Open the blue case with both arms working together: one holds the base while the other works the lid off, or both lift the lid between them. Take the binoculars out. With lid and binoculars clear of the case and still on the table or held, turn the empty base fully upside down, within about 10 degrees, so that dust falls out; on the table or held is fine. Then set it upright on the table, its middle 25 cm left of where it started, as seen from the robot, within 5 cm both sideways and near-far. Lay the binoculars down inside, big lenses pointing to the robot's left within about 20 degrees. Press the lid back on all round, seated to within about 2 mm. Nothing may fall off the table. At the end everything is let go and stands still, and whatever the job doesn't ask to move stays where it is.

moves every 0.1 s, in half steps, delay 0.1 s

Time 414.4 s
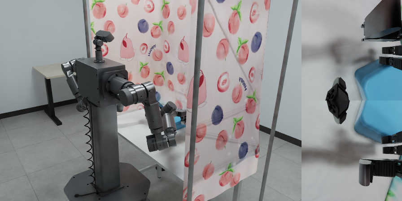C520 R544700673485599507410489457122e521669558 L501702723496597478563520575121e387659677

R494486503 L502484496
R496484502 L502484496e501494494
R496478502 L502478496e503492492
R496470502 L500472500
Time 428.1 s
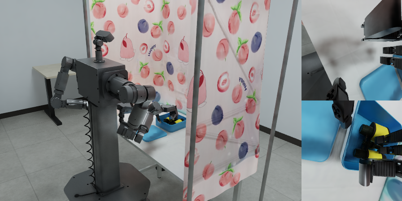C520 R527702699495599510407499464088e478675587 L457703699494597477574520564123e335661680

R498488500500500500510
R500492500500500500514
R500492500500500502511
R500480500
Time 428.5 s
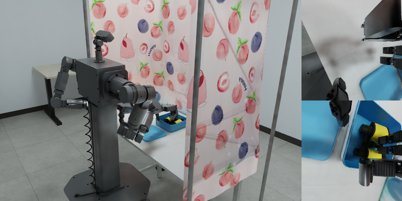C520 R527701698494599509407498464103e478675587 L457703699494597477574520564123e335661680

R500468502
R509468507
R516468512502498500500
R524472519502494500510
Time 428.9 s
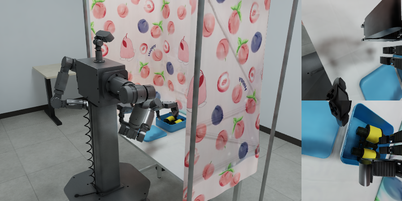C520 R528694699494599510407498464105e481674589 L457703699494597477574520564123e335661680

R531476523500494500510e558488515
R520486512500496500506
R504496504
hold
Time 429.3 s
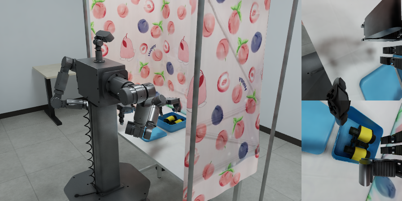C520 R533689703494599510408499460114e490673591 L457703699494597477574520564123e335661680

hold
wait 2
R496500486493500491500
R493502473486500482500
R491506471484502480496
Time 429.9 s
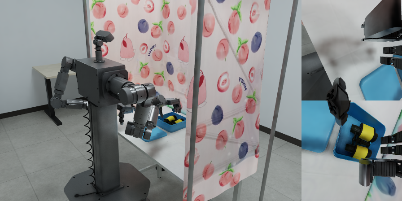C520 R533690700499600506408501461114e489673590 L457703699494597477574520564123e335661680

R489508471486500482495
R492522481491500489500
R497532494
R500534498
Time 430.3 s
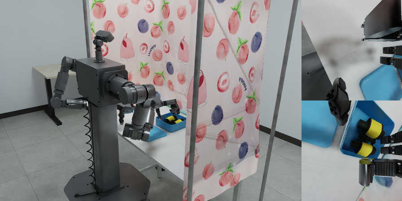C520 R530693696510600498409508460111e486674588 L457703699494597477574520564123e335661680

R500532498
R500526500
R500518500
R500516500
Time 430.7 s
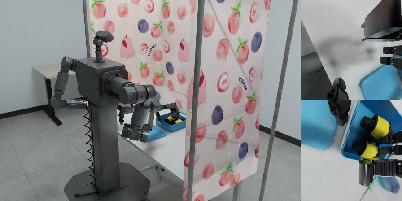C520 R530699696510599498409508460111e484675587 L457703699494597477574520564123e335661680

R500518500
R500510500
hold
hold
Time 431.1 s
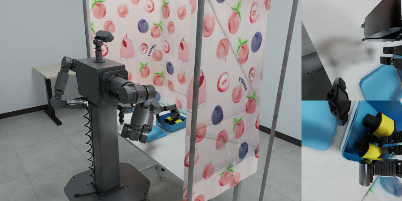C520 R530702696510599497409508460111e484675586 L457703699494597477574520564123e335661680

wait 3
R500504500498500496500
R500508500495498493500
R498506502493498493491
R498504502493498493491
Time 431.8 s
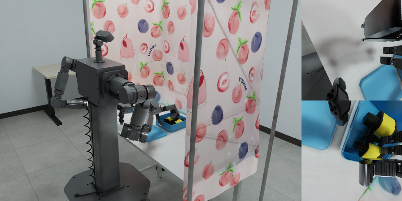C520 R531703696514599495409511459106e483675586 L457703699494597477574520564123e335661680

R498502502498500496496
R498500502500500498494
R498500502500500500495
R498502500500500500493
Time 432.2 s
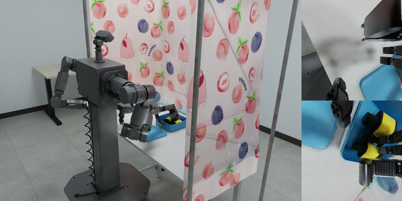C520 R530703696517598493410513458093e483675587 L457703699494597477574520564123e335661680

R498502502500500500496
R498502502500500500495
R498502500500500500491
R498502500500500500495
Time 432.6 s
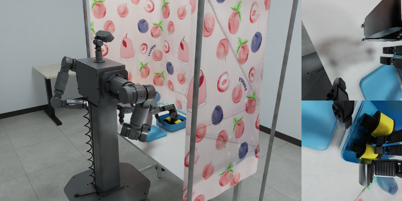C520 R530703697517598494410513458078e483675588 L457703699494597477574520564123e335661680

hold
hold
hold
hold
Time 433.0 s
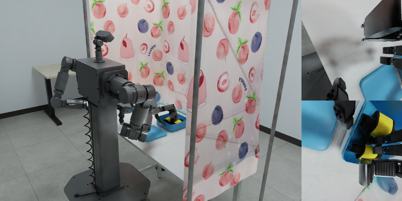C520 R529703697517598494410513458073e483675588 L457703699494597477574520564123e335661680

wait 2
R500496500500500500508
R500490500500500500508
R500488500500500500513
R500490500500500500511
R500490500500500500514
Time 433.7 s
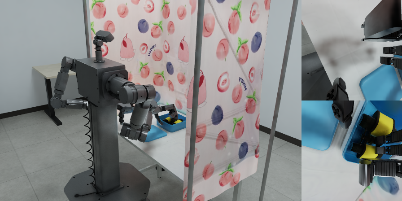C520 R529703696516599493409511459085e483675588 L457703699494597477574520564123e335661680

R500490500500500500511
R502474502500500502509
R504458504502500502505
R514460512512506513511
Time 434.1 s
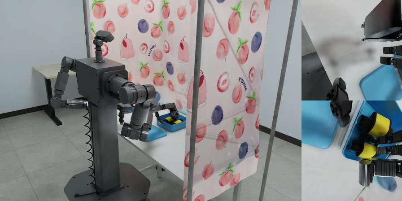C520 R530699696515599493409511459098e484674589 L457703699494597477574520564123e335661680

R524472519519510524510
R531476523523510525512
R529478523523510525509
R518488514512506515505
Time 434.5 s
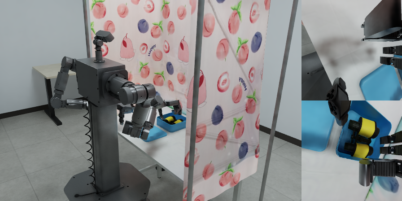C520 R535693700499600506406501466112e486673591 L457703699494597477574520564123e335661680

R505494505
hold
hold
hold
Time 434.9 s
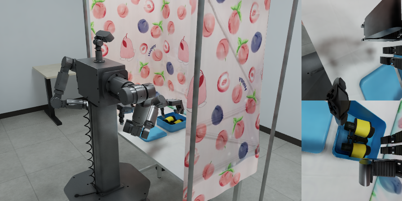C520 R537692701495599510405498468113e487672592 L457703699494597477574520564123e335661680

hold
R511518511500490500496
R521534524500480500500
R516534518500486500500
R509532507
R502530502
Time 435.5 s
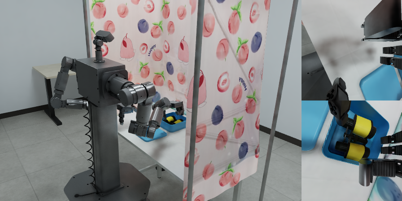C520 R539697705494599509409498459112e494671592 L457703699494597477574520564123e335661680

R500528500
R500524500
R498522500
R498524498
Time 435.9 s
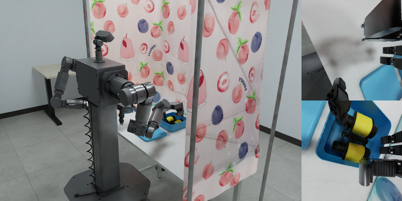C520 R540700706497599510409502458111e493671592 L457703699494597477574520564123e335661680

R498530498
R496538500
R496544500
R496544500
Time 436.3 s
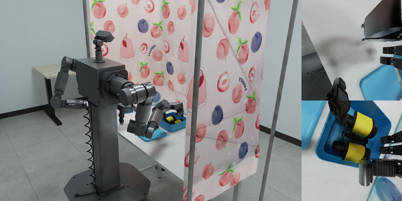C520 R540700706497599511409502458111e492672592 L457703699494597477574520564123e335661680

R496542502
R496544502
R496542502
R496544502
